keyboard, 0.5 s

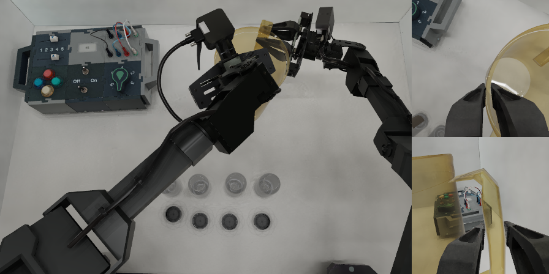R 105 639 413, -96 -2 29, 29 2 96, 21. L 3 575 277, -24 86 44, 89 2 45, 6. Camera 835, -4 96 26, 100 4 0

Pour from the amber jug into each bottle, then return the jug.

R> d2 f1 x21 L> a2 f1 x6
